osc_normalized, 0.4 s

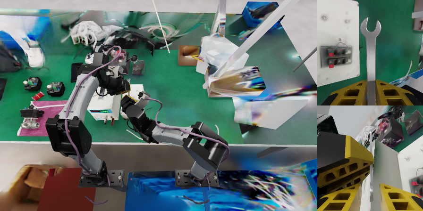R 332 105 211, 91 38 -17, 10 -59 -80, 20. L 372 110 221, 26 -56 -79, 3 -81 58, 9. Camera -110 -26 895, 51 -2 -86, 0 -100 2

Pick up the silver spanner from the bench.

[0.001, -0.001, 0.005, 0.011, 0.005, -0.001, 1.00, 0.000, 0.003, 0.001, 0.005, -0.005, -0.002, 1.00]
